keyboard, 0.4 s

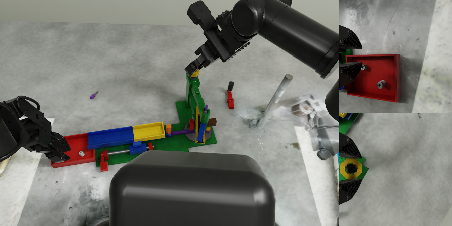R 80 633 638, -31 88 37, 76 0 65, 35. L -325 748 387, 26 97 5, -17 0 99, 23. Camera 833, 0 81 59, 100 0 0

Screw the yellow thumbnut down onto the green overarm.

R> f5 x12
